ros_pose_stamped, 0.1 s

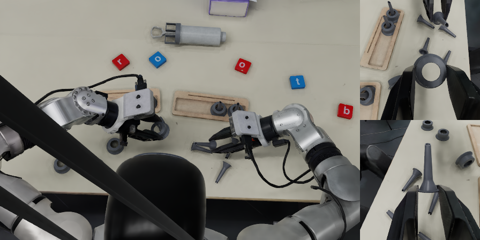R 259 -81 79, -18 87 -46, 97 23 4, 21. L 267 39 126, 6 -77 -64, -99 -11 4, 31. Camera -77 -31 955, 40 3 -91, 7 -100 0
right_pose: {position: {x: 0.2592, y: -0.0813, z: 0.0788}, orientation: {x: -0.524, y: -0.674, z: -0.336, w: 0.397}}
right_gripper: {position: 0.0207}
left_pose: {position: {x: 0.2670, y: 0.0394, z: 0.1256}, orientation: {x: 0.679, y: -0.597, z: 0.304, w: 0.299}}
left_gripper: {position: 0.0314}

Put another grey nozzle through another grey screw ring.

right_pose: {position: {x: 0.2657, y: -0.0546, z: 0.0891}, orientation: {x: -0.509, y: -0.641, z: -0.380, w: 0.432}}
right_gripper: {position: 0.0098}
left_pose: {position: {x: 0.2666, y: 0.0303, z: 0.1416}, orientation: {x: 0.674, y: -0.583, z: 0.326, w: 0.314}}
left_gripper: {position: 0.0204}
